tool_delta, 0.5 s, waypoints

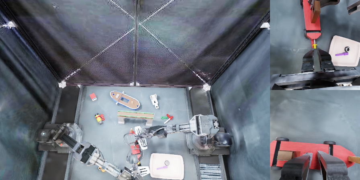R 9 1208 199, -50 85 -14, -29 -1 96, 9. L 42 1223 53, 12 86 49, 95 -24 18, 9. Camera 1251, 1 90 44, 100 -1 0

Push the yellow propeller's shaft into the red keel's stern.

R497495502502497500499 L498499498501501500491
